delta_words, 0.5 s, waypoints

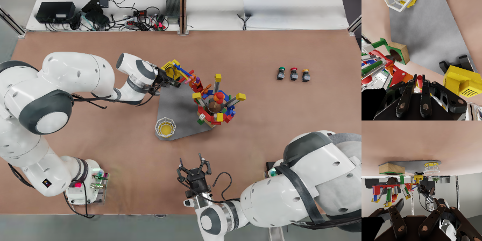R 38 878 144, -25 13 96, -97 -2 -25, 84. L -24 899 548, 66 74 12, -62 44 65, 16. Camera 1058, 0 94 34, 100 0 0

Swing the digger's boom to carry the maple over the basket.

R tipaway 0 open 1 L right 8 up 33 away 6 ccw 1 tipright 2 close 16
